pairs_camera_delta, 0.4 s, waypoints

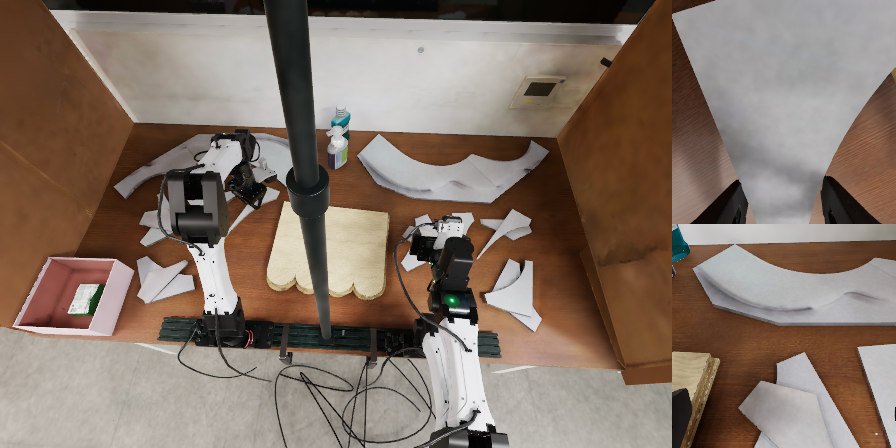R 261 20 845, 11 -57 81, 99 8 -8, 95. L -258 -64 1011, 0 54 84, 80 51 -32, 37. Camera 916, -1 -48 -87

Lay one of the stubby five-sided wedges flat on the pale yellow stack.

R: position x=+11 y=-22 z=+27 rotation rx=-32.0 ry=+5.6 rz=-23.4 | L: position x=+144 y=-11 z=-40 rotation rx=+3.4 ry=-18.8 rz=-32.9 grip=-37
